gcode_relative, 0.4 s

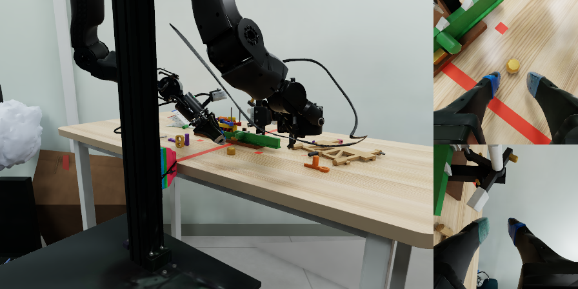R 334 -175 119, 76 65 -3, 0 5 100, 24. L 227 -56 36, 37 -61 -70, -80 -59 9, 37. Camera -400 -547 230, 75 61 -25, 63 -77 0

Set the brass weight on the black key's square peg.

T1 G91 G1 X0.0 Y0.0 Z0.0 A0.0 B0.0 C0.0 S22.7
T2 G91 G1 X-0.7 Y-6.7 Z0.9 A10.1 B3.7 C10.5 S37.1
